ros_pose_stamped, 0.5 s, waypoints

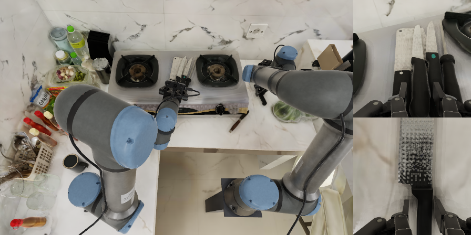R 555 -491 16, 0 0 -100, 25 -97 0, 34. L 484 -5 156, 86 -11 -50, -20 -97 -12, 36. Camera -87 -3 941, 46 -1 -89, 1 -100 2
right_pose: {position: {x: 0.5550, y: -0.4905, z: 0.0161}, orientation: {x: -0.992, y: -0.127, z: 0.002, w: 0.000}}
right_gripper: {position: 0.0335}
left_pose: {position: {x: 0.4839, y: -0.0054, z: 0.1561}, orientation: {x: -0.858, y: 0.116, z: -0.501, w: 0.002}}
left_gripper: {position: 0.0357}

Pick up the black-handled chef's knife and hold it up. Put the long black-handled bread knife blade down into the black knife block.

right_pose: {position: {x: 0.5545, y: -0.4905, z: 0.0169}, orientation: {x: -0.992, y: -0.127, z: 0.002, w: 0.000}}
right_gripper: {position: 0.0000}
left_pose: {position: {x: 0.4842, y: -0.0055, z: 0.1555}, orientation: {x: -0.858, y: 0.116, z: -0.501, w: 0.002}}
left_gripper: {position: 0.0000}
